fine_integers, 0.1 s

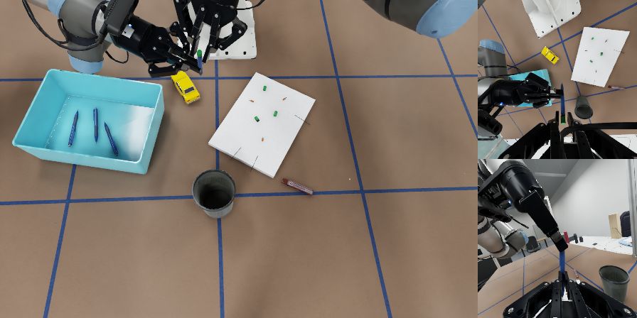R 387 -49 273, 41 89 -20, 84 -46 -28, 9. L 412 -36 340, 22 -30 -93, 41 89 -20, 24. Camera 847 -9 802, -41 7 -91, 6 100 5
38707,-4898,27344,-17774,-7974,-12028,931,41190,-3610,33998,5607,27843,-3755,2388

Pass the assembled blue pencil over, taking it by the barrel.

38697,-4881,27344,-17766,-7977,-12037,27,40764,-3603,33303,5111,26447,-4071,2388
